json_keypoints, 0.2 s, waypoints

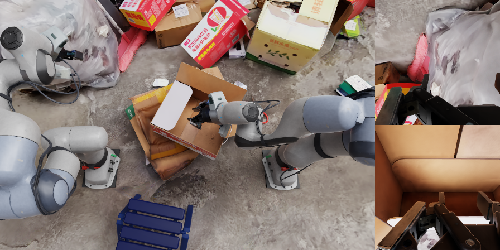R 157 -1 249, 32 58 -75, -91 42 -6, 50. L 352 530 407, 49 0 -87, 1 100 1, 87. Camera -302 19 1228, 38 0 -92, 1 -100 0
{"right": {"points": [119.0, -71.2, 339.0, 188.9, -16.0, 251.4, 125.5, 13.1, 247.0]}, "left": {"points": [292.9, 530.2, 511.8, 352.4, 584.1, 407.7, 351.0, 476.8, 406.7]}}

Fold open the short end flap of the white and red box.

{"right": {"points": [136.8, -26.6, 316.3, 202.4, 27.5, 224.5, 138.9, 57.9, 224.1]}, "left": {"points": [292.9, 530.3, 511.8, 352.4, 584.5, 407.7, 351.0, 476.5, 406.7]}}
